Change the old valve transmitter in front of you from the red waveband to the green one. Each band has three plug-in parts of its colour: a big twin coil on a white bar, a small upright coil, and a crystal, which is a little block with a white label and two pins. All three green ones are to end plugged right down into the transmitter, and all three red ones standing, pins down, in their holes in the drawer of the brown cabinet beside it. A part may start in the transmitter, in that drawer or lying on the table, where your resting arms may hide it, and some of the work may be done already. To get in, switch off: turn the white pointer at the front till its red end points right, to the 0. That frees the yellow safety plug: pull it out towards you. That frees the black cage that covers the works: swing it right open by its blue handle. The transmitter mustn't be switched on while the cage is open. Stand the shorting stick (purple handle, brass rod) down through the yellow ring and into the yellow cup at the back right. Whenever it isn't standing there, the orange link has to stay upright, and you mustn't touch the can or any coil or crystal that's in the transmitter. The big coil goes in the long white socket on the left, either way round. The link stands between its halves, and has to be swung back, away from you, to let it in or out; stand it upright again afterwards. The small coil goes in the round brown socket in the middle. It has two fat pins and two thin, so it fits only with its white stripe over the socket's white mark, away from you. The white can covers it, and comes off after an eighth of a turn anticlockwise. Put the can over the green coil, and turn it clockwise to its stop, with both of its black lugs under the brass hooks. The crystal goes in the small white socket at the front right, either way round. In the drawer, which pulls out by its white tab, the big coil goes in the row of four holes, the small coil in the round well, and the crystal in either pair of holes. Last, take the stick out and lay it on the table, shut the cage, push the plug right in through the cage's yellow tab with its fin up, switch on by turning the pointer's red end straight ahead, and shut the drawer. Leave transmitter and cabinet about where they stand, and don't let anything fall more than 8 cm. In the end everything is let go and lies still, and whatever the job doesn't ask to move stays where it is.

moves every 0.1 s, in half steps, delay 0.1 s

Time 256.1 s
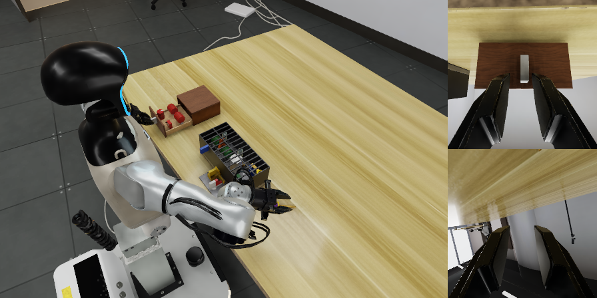C549 R546668346587548512497480598027e506617311 L437683441562569538447502584023e405611425

L490520503498496506500
L489516502498496506500
L485512499496496505492
L483508500498496506492
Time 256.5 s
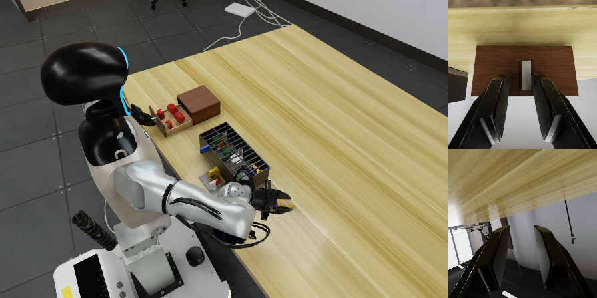C549 R546668346587548512497480598027e506617311 L438685442562569538446502584020e406612426

L482508498495496507488
L482508496495496507490
L483508494495496507492
L484508492496498505494
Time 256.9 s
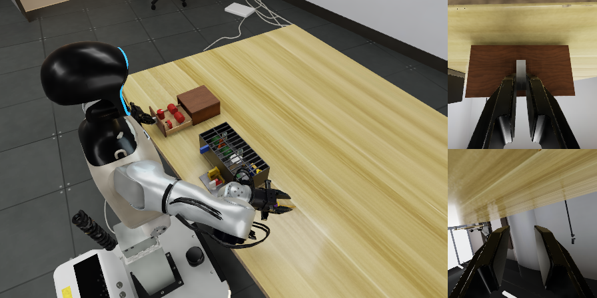C549 R546668346587548512497480598027e506617311 L438685443561569539446501584008e406612426

L484508492496498505495
L484508492496498505495
L484508492496498505493
L484508492496498505493
L484508492496498505493
L484508490496498505493
L482508490496498505493
L484508492496498505493
L485506495
L487506495
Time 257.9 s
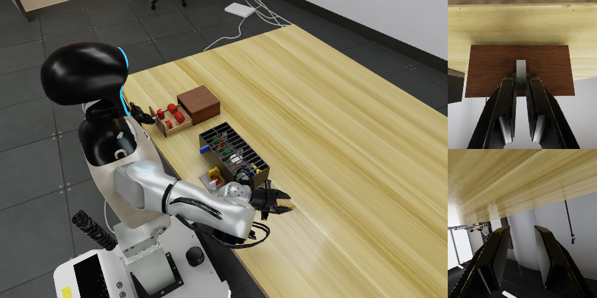C549 R546668346587548512497480598027e506617311 L438685443561569539445501584008e406612426

L486506493
L486508493
L486508493
L485506495
L486506493
L486508493
L486508493
L497504501497498503493
L512500508499500502493
L528502518497498503493
L536502525496498505493
L541502529496498505493
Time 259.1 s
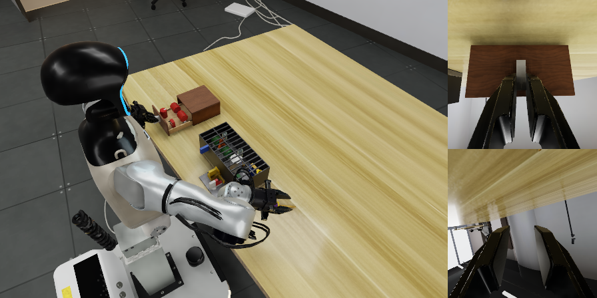C549 R546668346587548512497480598027e506617311 L443685446561569539445500584008e407612426

L541504529
L542504531
L545504530
L527504520
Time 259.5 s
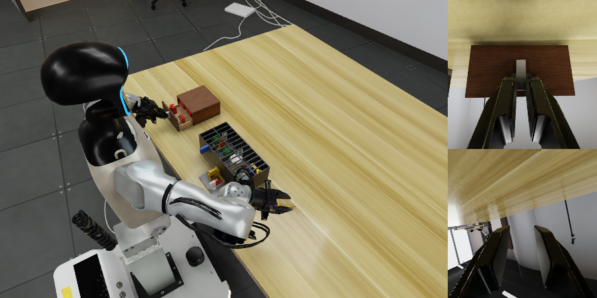C549 R546668346587548512497480598027e506617311 L451685451560570539445500584008e408612427

L523504519
L523504519
L529502521
L516502514
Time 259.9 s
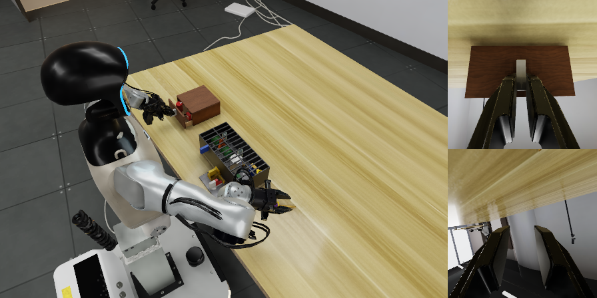C549 R546668346587548512497480598027e506617311 L456685455560570539445500584008e410613428

L513502511
L513502511
L513502511
L513502511
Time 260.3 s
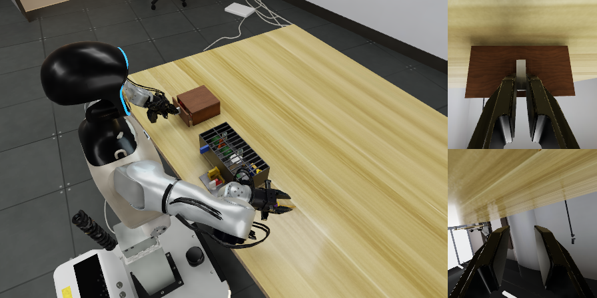C549 R546668346587548512497480598027e506617311 L459685457560571538445500584008e412614429

L506502506
L508502507
L508502507
L509502510
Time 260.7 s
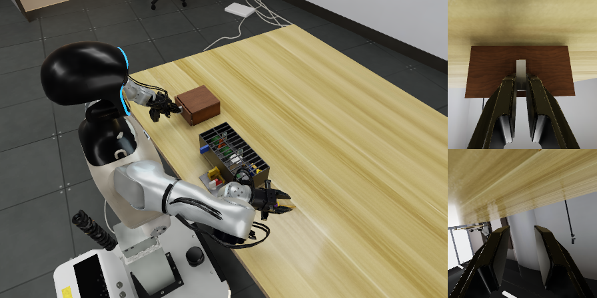C549 R546668346587548512497480598027e506617311 L461685458560571538445500584008e413614429

L504502506
L501502503
hold
hold
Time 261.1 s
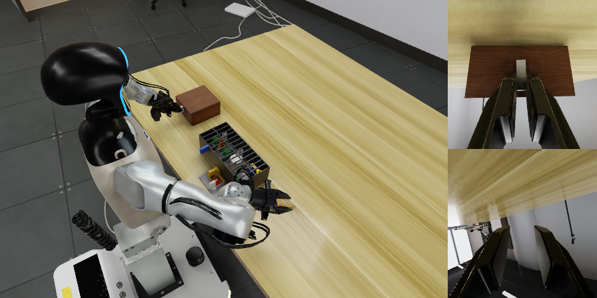C549 R546668346587548512497480598027e506617311 L461685458560571538446501584008e413614430

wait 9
L502502501498498499517
L502502501498498499517
L502502501498498499514
hold
hold
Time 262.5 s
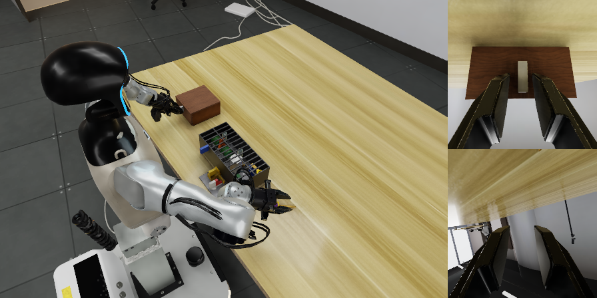C549 R546668346587548512497480598027e506617311 L461685458559571538446501584024e414614430

hold
hold
L491490497
L482480490
L472464478
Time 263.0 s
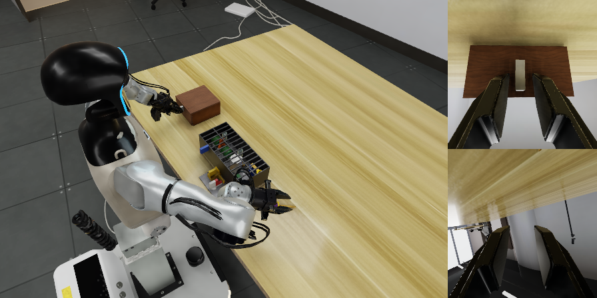C549 R546668346587548512497480598027e506617311 L459684459559571539443501582024e412613428

L466456469
L467458467
L473468467
L487484476
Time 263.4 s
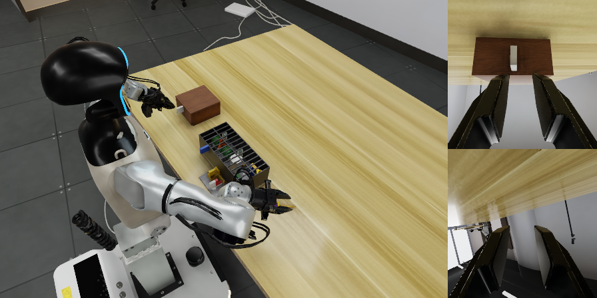C549 R546668346587548512497480598027e506617311 L453676455558571540442501582024e406607425

L497494484
L503500491
L501498496
hold
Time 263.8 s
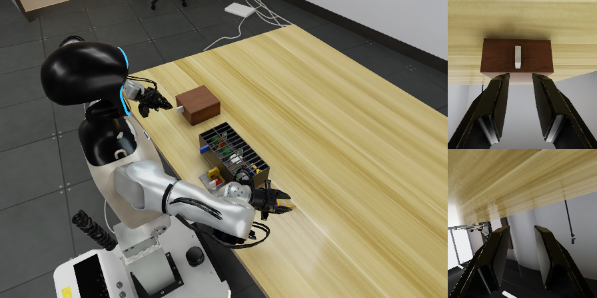C549 R546668346587548512497480598027e506617311 L453676454558571539443501582024e404606423

hold
hold
hold
hold
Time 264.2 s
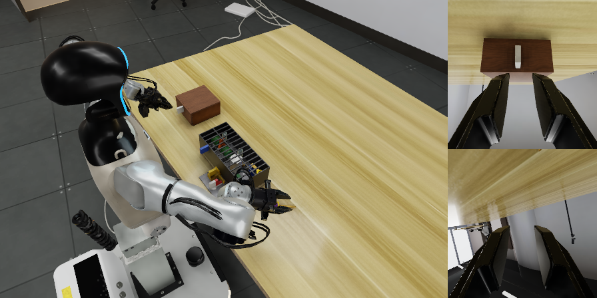C549 R546668346587548512497480598027e506617311 L453675454559571539444501583024e404606423

hold
hold
hold
hold
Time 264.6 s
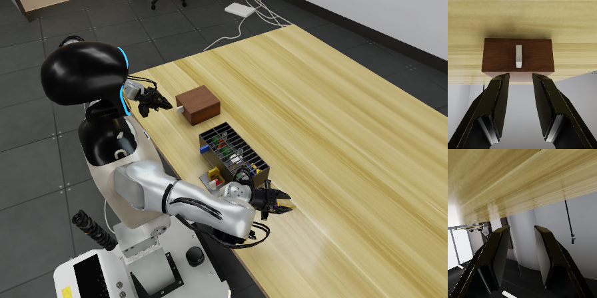C549 R546668346587548512497480598027e506617311 L453675454559571539444501583024e404606423

hold
hold
hold
hold
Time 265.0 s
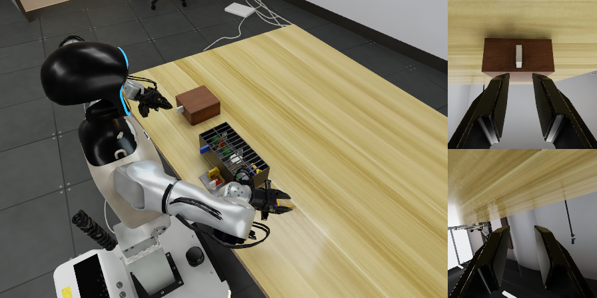C549 R546668346587548512497480598027e506617311 L453675453559571539444501583024e404606423

hold
hold
hold
hold
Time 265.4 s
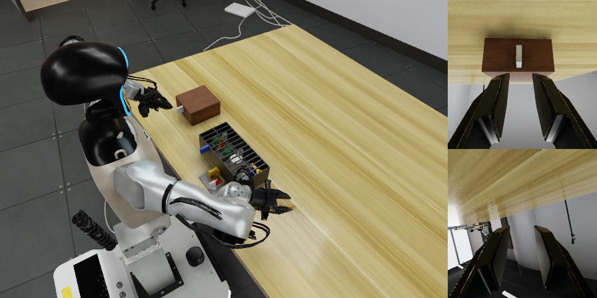C549 R546668346587548512497480598027e506617311 L453675453559571539444501583024e404606423

hold
hold
hold
hold
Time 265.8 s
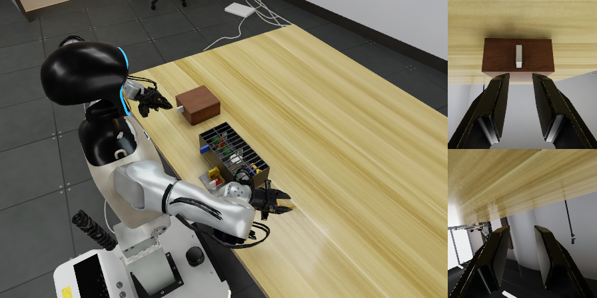C549 R546668346587548512497480598027e506617311 L453675453559571539444501583024e404606423

done
